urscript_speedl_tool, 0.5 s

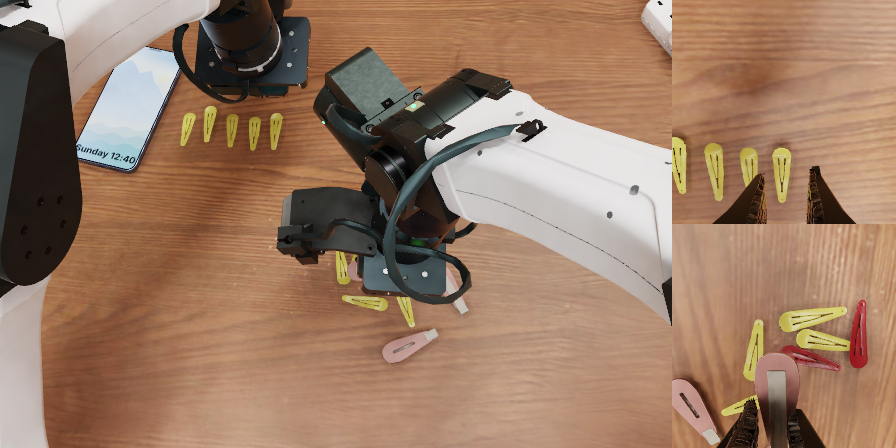R 9 641 271, -17 98 7, 4 -6 100, 16. L -101 638 470, 3 97 24, 100 -2 -7, 18. Camera 699, -5 90 44, 100 6 0

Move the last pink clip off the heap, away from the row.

speedl(in_tool([0.063, -0.097, 0.026, 0.07, -0.03, 0.01]), a=5) # right
rq_move(255) # right
speedl(in_tool([-0.029, -0.032, -0.019, -0.09, -0.02, 0.46]), a=5) # left
rq_move(159) # left
